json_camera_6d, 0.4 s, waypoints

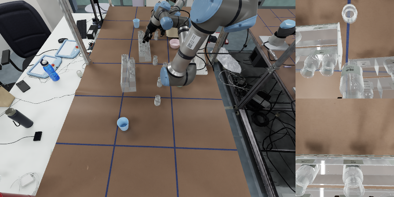R -3 -572 1466, -33 56 76, 6 82 -57, 51. L -30 -479 1250, -49 48 73, -4 82 -57, 36. Camera 1000, -1 -58 -82
{"right": {"position": [-0.003, -0.572, 1.466], "rotation": [0.943, 0.146, 0.300, 0.056, 0.818, -0.573], "gripper": 0.051}, "left": {"position": [-0.030, -0.479, 1.250], "rotation": [0.870, 0.315, 0.380, -0.045, 0.818, -0.574], "gripper": 0.036}}

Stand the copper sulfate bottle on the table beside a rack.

{"right": {"position": [-0.007, -0.548, 1.500], "rotation": [0.943, 0.145, 0.300, 0.056, 0.818, -0.572], "gripper": 0.051}, "left": {"position": [-0.030, -0.480, 1.250], "rotation": [0.870, 0.315, 0.380, -0.046, 0.818, -0.573], "gripper": 0.000}}
